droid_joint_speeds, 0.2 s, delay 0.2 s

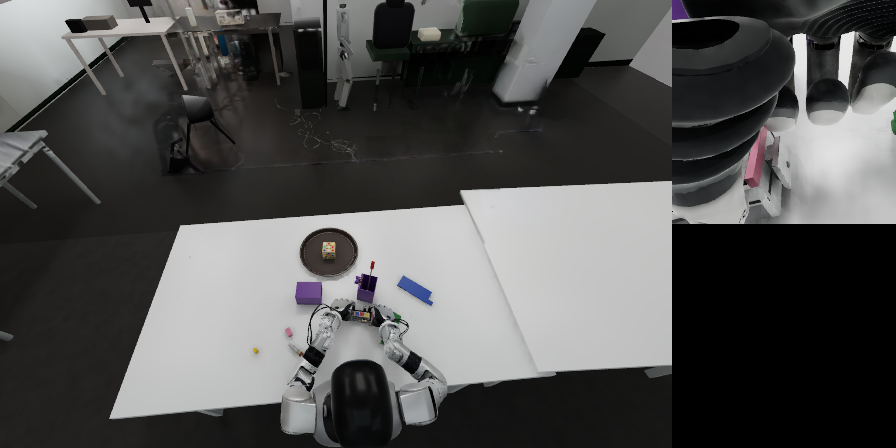R joints -13 -36 40 -23 -25 61 13, 315 -93 20, 10 50 -86, -98 21 1, 39, tips -9 -76 133, -9 -128 132, 4 -79 86, 19 -84 84, 33 -87 74. L joints -23 6 -33 5 57 22 -37, 329 -26 30, -9 -42 -90, 96 -27 3, 19, tips -10 81 133, -13 113 133, -1 79 85, 14 83 83, 28 83 77. Camera -73 42 1062, 64 -2 -77, -6 -100 -2

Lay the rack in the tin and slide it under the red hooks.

[0.00, 0.00, 0.01, -0.01, -0.01, 0.01, 0.00, 0.62, 0.000, 0.000, 0.000, 0.000, 0.000, 0.000, 0.000, 0.000, 0.000, 0.000, 0.000, 0.000, 0.000, 0.000, 0.000, 0.00, 0.01, 0.01, -0.01, -0.01, -0.01, -0.01, 0.85, 0.000, 0.000, 0.000, 0.000, 0.000, 0.000, 0.000, 0.000, 0.000, 0.000, 0.000, 0.000, 0.000, 0.000, 0.000]
